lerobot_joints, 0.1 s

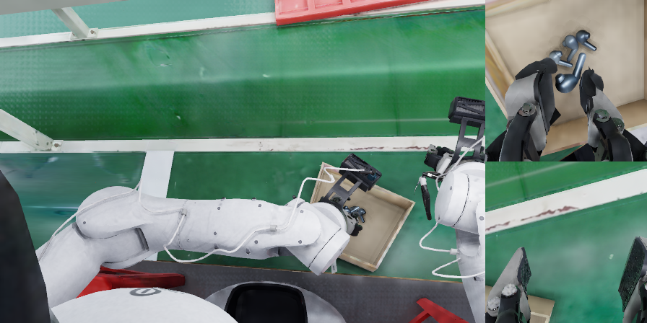R joints -96 -40 105 -117 -44 26 65, 428 -449 148, 64 -16 -75, -25 -97 0, 80. L joints 23 -109 0 -73 30 53 -61, 318 -247 94, 37 -29 -88, -61 -79 0, 19. Camera 140 -201 856, 35 23 -91, 8 -97 -21
{"right_j1.pos": -95.9, "right_j2.pos": -39.8, "right_j3.pos": 105.1, "right_j4.pos": -117.3, "right_j5.pos": -44.4, "right_j6.pos": 26.0, "right_j7.pos": 64.7, "right_grip.pos": 67, "left_j1.pos": 22.7, "left_j2.pos": -109.2, "left_j3.pos": 0.4, "left_j4.pos": -72.7, "left_j5.pos": 30.1, "left_j6.pos": 53.1, "left_j7.pos": -60.6, "left_grip.pos": 16}

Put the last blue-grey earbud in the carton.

{"right_j1.pos": -95.9, "right_j2.pos": -39.8, "right_j3.pos": 105.1, "right_j4.pos": -117.3, "right_j5.pos": -44.4, "right_j6.pos": 26.0, "right_j7.pos": 64.7, "right_grip.pos": 67, "left_j1.pos": 30.4, "left_j2.pos": -111.8, "left_j3.pos": -0.4, "left_j4.pos": -64.9, "left_j5.pos": 35.2, "left_j6.pos": 48.4, "left_j7.pos": -57.2, "left_grip.pos": 0}
